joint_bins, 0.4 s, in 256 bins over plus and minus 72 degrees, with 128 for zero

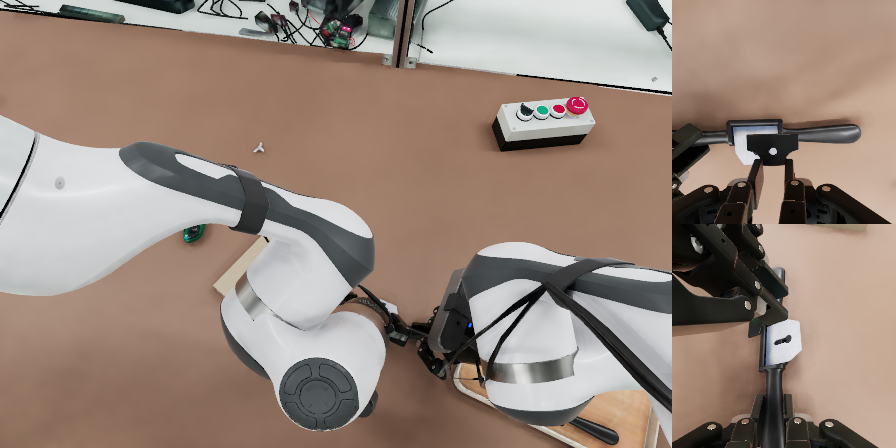R joints 57 26 -6 -129 120 163 -138, 363 -95 15, 16 55 -82, 96 -28 0, 19. L joints -24 38 -39 -114 87 139 73, 384 -16 55, 51 -13 -85, 30 95 3, 22. Camera 158 5 771, 45 8 -89, 17 -98 0

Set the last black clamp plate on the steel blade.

128 128 128 128 128 128 128 0 124 131 129 132 130 125 127 0
